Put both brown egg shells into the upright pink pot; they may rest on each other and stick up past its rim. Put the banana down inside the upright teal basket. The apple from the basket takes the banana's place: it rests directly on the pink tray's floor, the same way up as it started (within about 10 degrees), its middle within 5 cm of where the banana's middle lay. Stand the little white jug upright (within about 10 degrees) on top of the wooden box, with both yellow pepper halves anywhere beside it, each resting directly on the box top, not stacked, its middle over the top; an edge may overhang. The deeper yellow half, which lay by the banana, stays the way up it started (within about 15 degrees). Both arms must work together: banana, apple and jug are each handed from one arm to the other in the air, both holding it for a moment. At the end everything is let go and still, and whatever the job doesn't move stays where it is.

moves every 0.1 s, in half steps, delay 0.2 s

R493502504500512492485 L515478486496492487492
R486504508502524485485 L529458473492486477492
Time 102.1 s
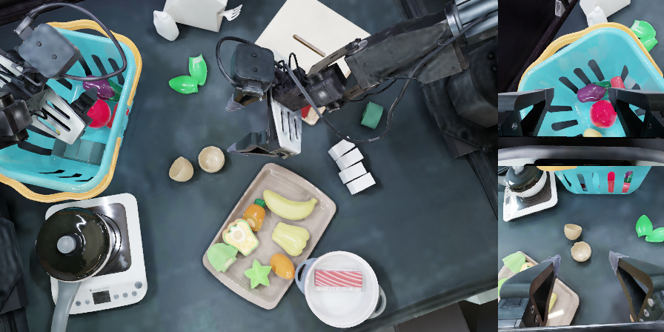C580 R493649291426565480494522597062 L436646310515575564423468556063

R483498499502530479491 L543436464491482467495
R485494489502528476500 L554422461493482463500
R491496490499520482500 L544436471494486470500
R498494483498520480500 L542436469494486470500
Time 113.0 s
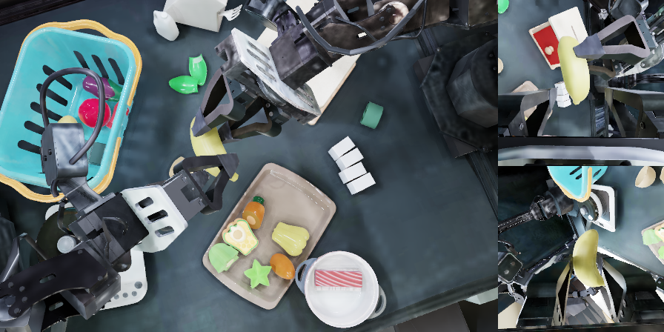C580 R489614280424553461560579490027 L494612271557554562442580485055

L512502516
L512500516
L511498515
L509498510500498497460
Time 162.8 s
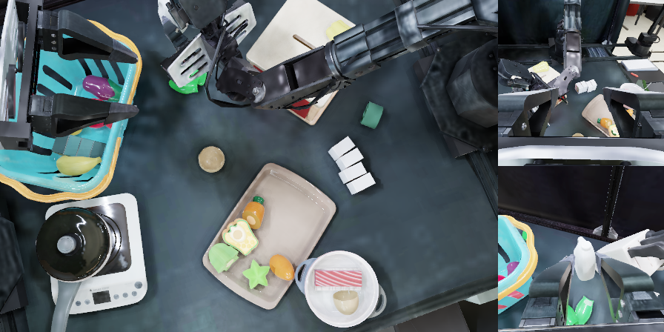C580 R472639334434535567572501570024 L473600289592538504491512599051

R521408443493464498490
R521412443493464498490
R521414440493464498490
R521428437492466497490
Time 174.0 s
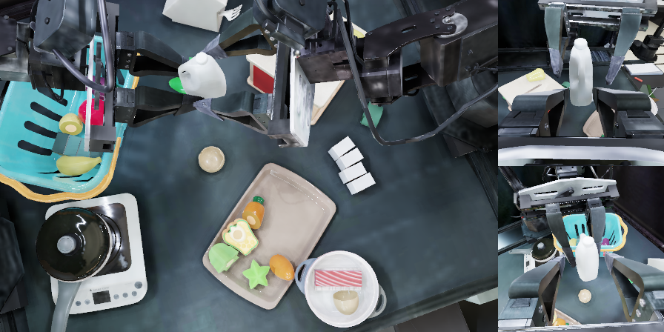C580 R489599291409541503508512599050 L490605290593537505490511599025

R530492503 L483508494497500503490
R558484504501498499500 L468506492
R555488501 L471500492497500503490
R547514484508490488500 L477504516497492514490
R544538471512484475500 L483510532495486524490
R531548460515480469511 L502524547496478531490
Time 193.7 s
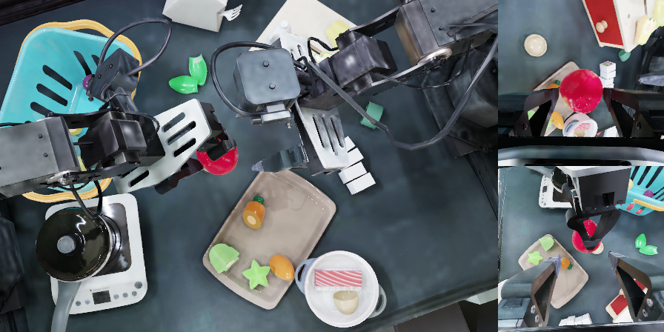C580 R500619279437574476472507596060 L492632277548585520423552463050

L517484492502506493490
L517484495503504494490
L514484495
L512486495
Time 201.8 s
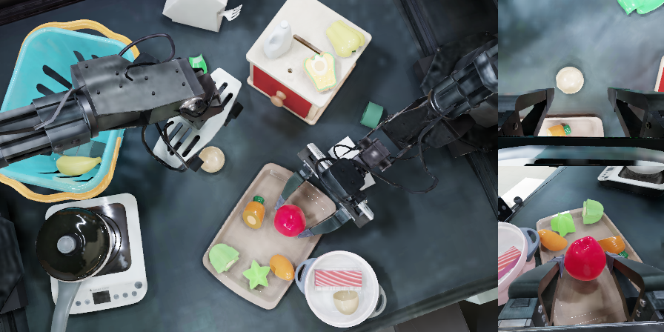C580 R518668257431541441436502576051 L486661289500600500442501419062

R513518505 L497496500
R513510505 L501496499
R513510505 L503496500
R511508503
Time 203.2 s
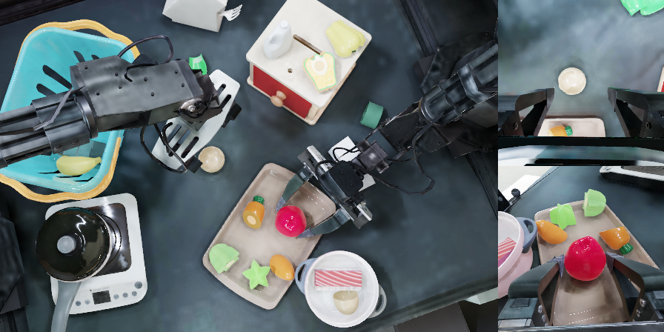C580 R518671257431541441435502576051 L486661288500600500442500418062

R493492495
R492490494
R493490495
R493490495
R495492494
R496494496
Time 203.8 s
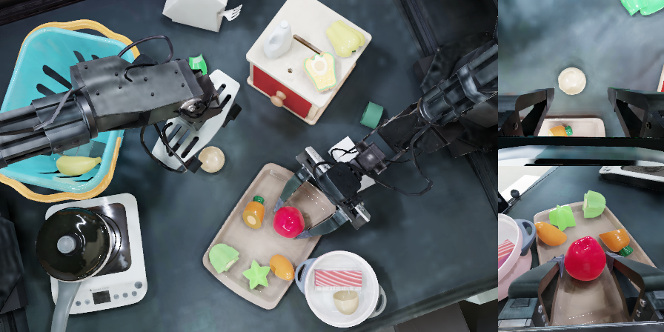C580 R518671256431541441435502576051 L486661288500600500442500418062

R499494496
R499494499
hold
hold
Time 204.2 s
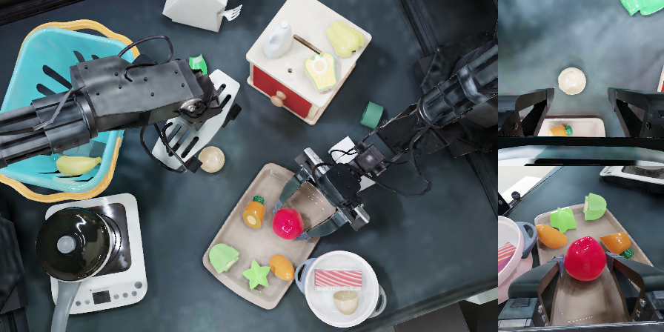C580 R517670256431540440435502576051 L486661288500600500442500418062

hold
hold
R499500501499500501514 L501524486
R499500501499500501511 L500544470500500503500
R500502503500500500510 L497562465
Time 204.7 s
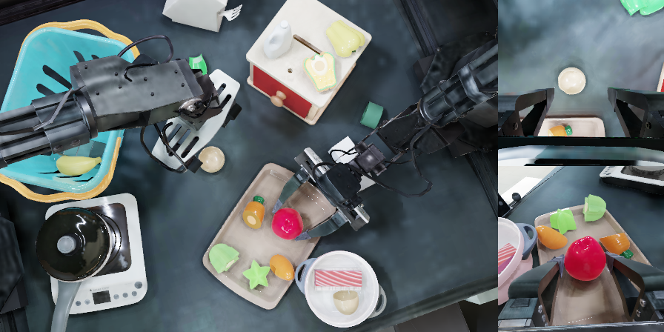C580 R517670256431540440435502576051 L486661289500600500442500418062

L494572467497502506500
R511476509 L491578478497500506500
R519448515 L488578487497500506500
R518452516 L486562488497500506500
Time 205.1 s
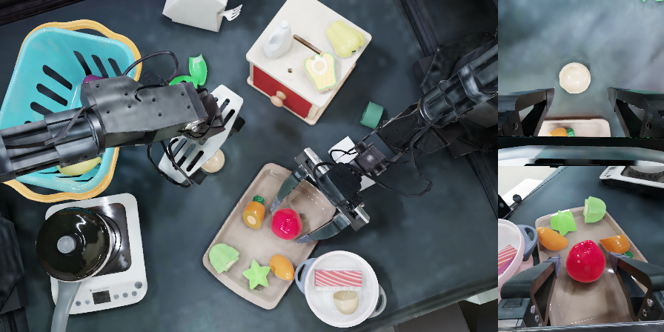C580 R517669256430539440435501576061 L487667285502600501442502419062

R523450519499500496500 L486544491495500507500
R529446525500500492500 L488530490497500506500
R535440535502504490500 L489524491497500506460
R539444543503506489500 L489524491497500506460
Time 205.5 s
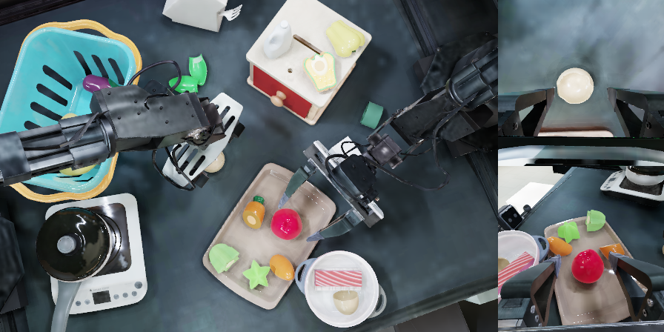C580 R520659257431539439434503575061 L487673285502600501442502418062

R542456551506508489500 L488522490497500506460
R539462557507510490500 L488526490497500508465
R540470564509514492500 L492518491497500506483
R540476570510516493500 L495510494
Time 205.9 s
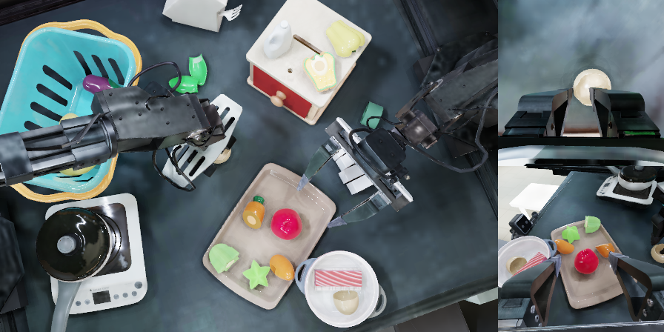C580 R526648263432543441437505577061 L487675285501600501442501418010

R534484569509518495500 L504478496501502499500
R528492566510520496500 L513450502502502496500
R522498556509518498500 L520432501503502492500
R517506542506512495500 L539418489505508487500
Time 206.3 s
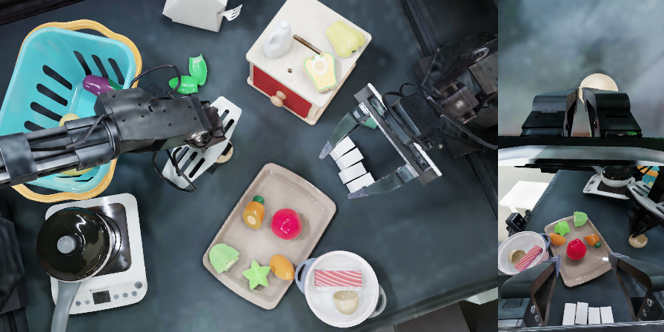C580 R532641274427546449444503583061 L486675284499600500442499418001

R512508530503510494500 L551418472503514486500
R506510524504508496500 L554424458502520487500
R504514516504506496500 L562434449502524487500
R501516510503504494500 L566444447502526487500
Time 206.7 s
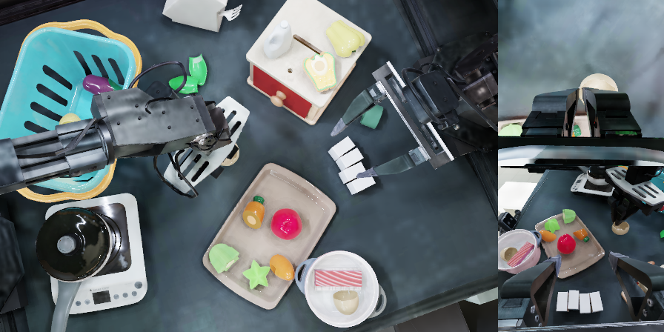C580 R535639280424546455450502586061 L490667280501600500438501421001

R500514506 L563452450501524486500
R501516504 L563462450501524486500
R501514504 L566470450500524489500
R501514504 L563472450500524489500
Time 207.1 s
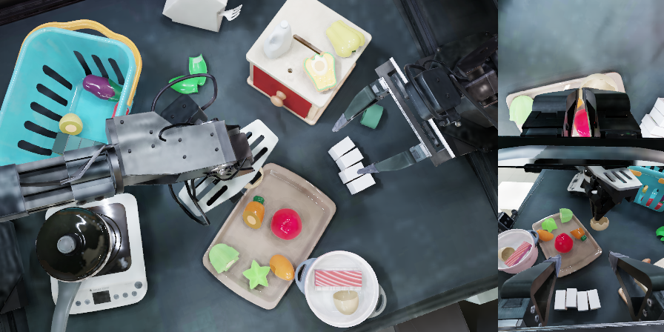C580 R535639281423547456451501587061 L499660271507600500428505431001

R501512501 L564474449500524489500
R500510503 L567470449501522486500
R500506503 L570470449501522486500
R500504500 L570472446502524485500
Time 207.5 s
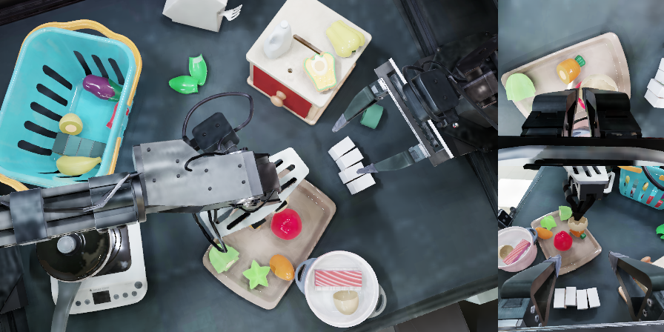C580 R536640281424548457451501587061 L509657262511599498419508442001

L573474444502526485500
L570476446502526485500
L570480443501524486500
L572480445499524484500
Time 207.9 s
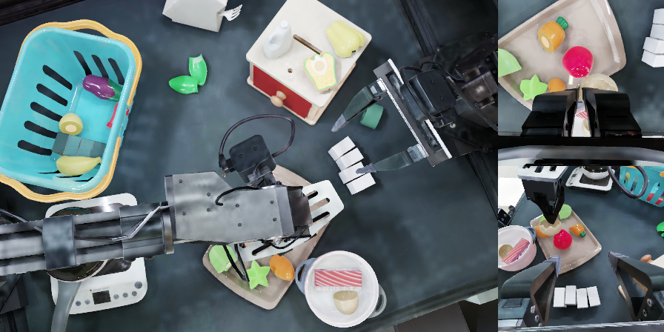C580 R536641282424549457452502588061 L520655252517598497412514454001

L570480446499524484500
L570488446501524483500
L569492448502522485500
L561492454501520486500
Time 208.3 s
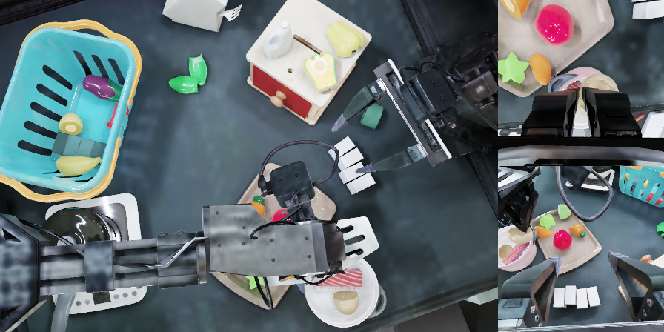C580 R536641282424549457452501588061 L531656242522597494407519467001

L544502468500514489500
L529510487499508490500
L519504497500504492500
L514502501500502492500
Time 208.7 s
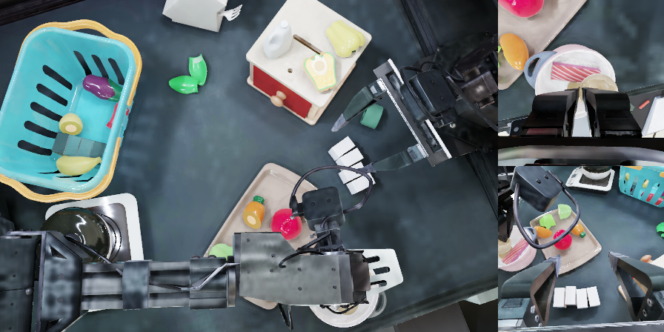C580 R536641282424549457452501588061 L538660234525596492405523477001

L510504505
L507506505
L506504503
L506502503
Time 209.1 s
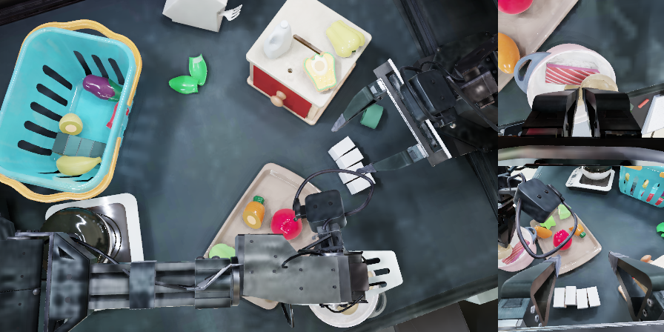C580 R535641282424549457452501588061 L540663234527596492406525478001

L506496503
L506490503
L506488503
L506486503
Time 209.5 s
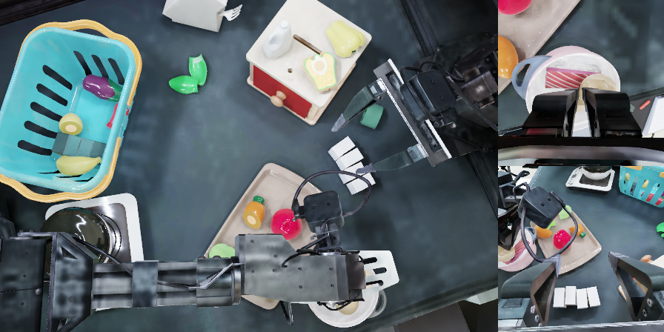C580 R535641282424549457452501588061 L540666234527596492406525478001

L506486503
L506486503
L503492503
L501500501500500500500
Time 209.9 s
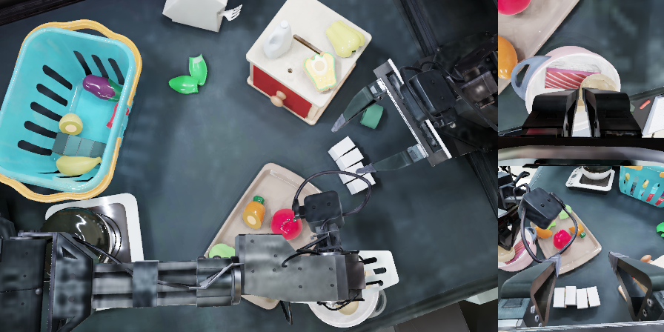C580 R535641282424549457452501588061 L540666234527596492406525478001

L500500503
hold
hold
L504496502
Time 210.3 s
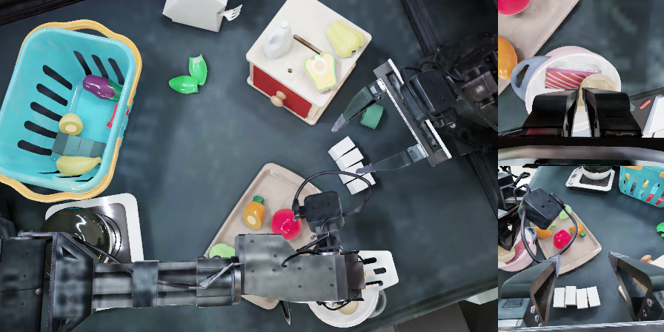C580 R535641282424549457452501588061 L540666234527596491406525478001

hold
hold
hold
hold
hold
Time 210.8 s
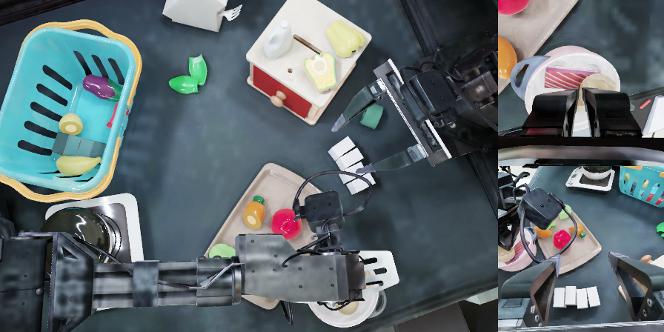C580 R535641282424549457452501588061 L540666234527596491406525478001

hold
hold
L500500500500500500520
L500500500500500500520
L500502500500500500514
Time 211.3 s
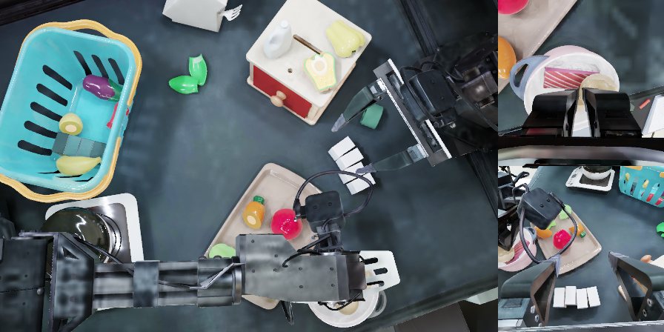C580 R535641282424549457452501588061 L540666234528596491406525478004

hold
hold
hold
hold
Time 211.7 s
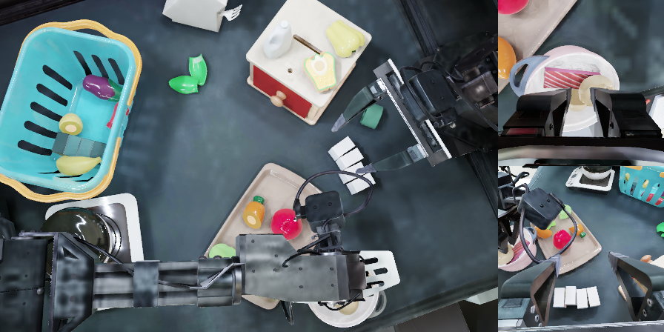C580 R535641282424549457452501588061 L540666234528596491406525478020

L499462501
L499424501500500497500
L476408495
L454404491500500497500
L438414489501498499540
L431432484501498499540
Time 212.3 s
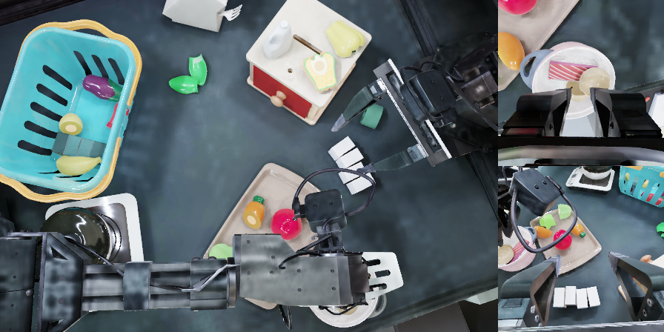C580 R535641282424549457452501588061 L538658234527596491405525479020

L427442480500500500527
L429446479499500499508
L451462485
L450464484
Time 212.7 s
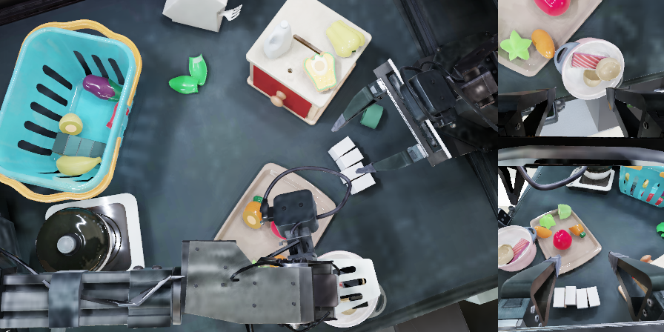C580 R535641282424549457452501588061 L527647232527596492405524478059

L440460482
L433452480
L432452479
L454470488
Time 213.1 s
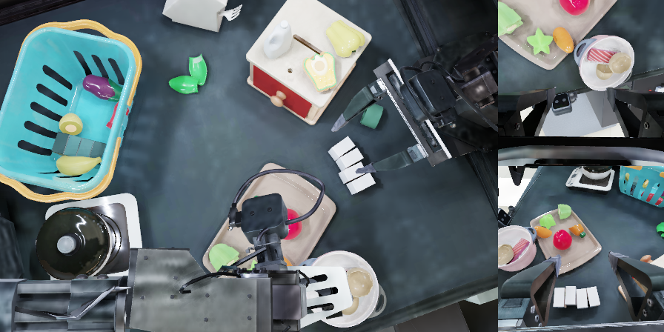C580 R535641282424549457452501588061 L518641230527596491406525478060

L475486490
L487498495
L492500497
L494498497
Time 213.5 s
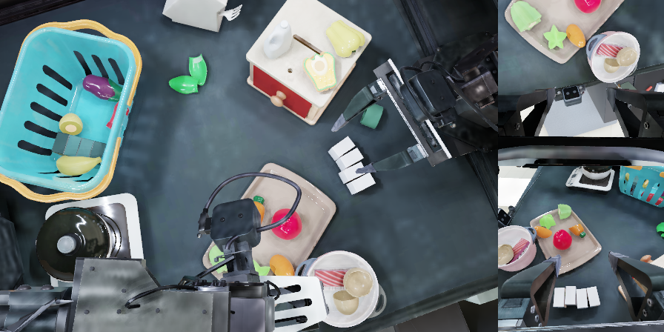C580 R535641282424549457452501588061 L512637228528596491406525478060

L494498497
L494500497
L496498498
hold
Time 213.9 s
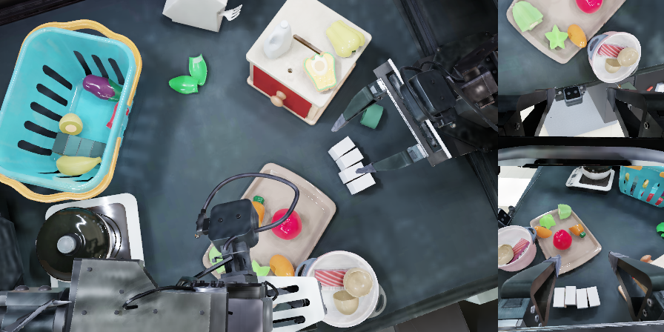C580 R535641282424549457452501588061 L511637228527596491406525478060

hold
hold
hold
hold
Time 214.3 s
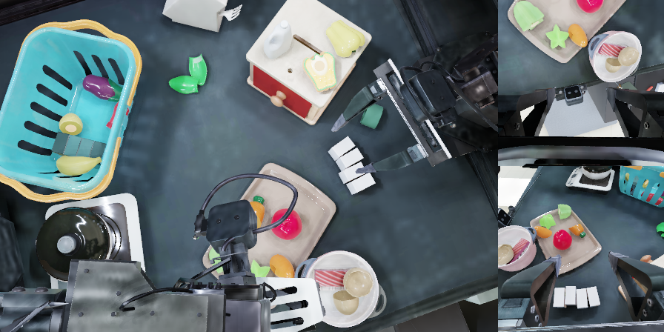C580 R535641282424549457452501588061 L511637228527596491406525478060

hold
hold
hold
hold
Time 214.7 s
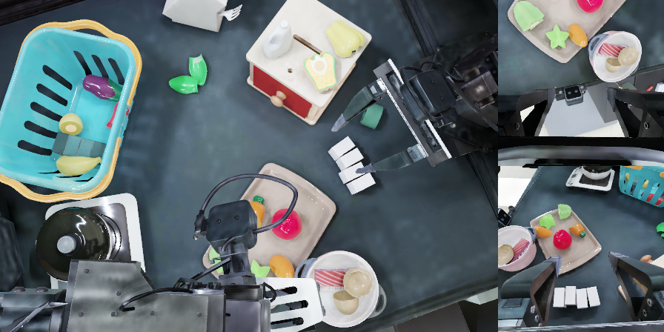C580 R535641282424549457452501588061 L511637228527596491406525478060

hold
hold
hold
hold
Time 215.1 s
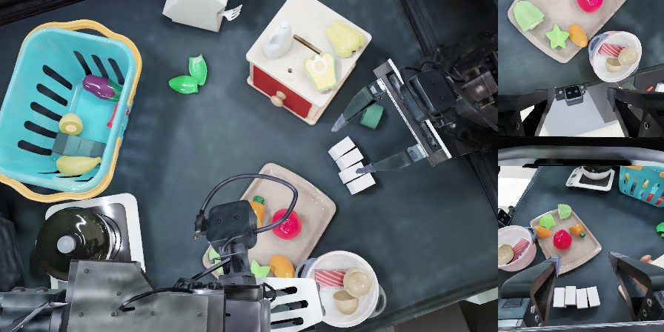C580 R535641282424549457452501588061 L511637228527596491406525478060

hold
hold
hold
hold
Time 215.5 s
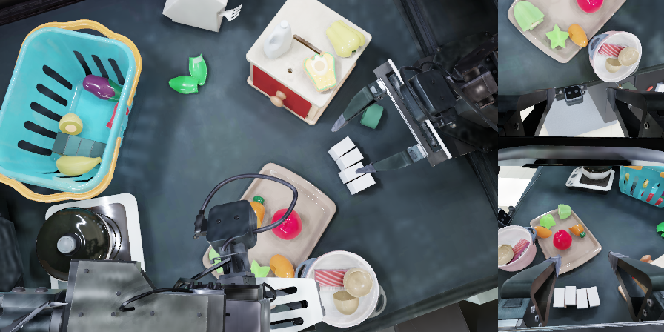C580 R535641282424549457452501588061 L511637228527596491406525478060

done
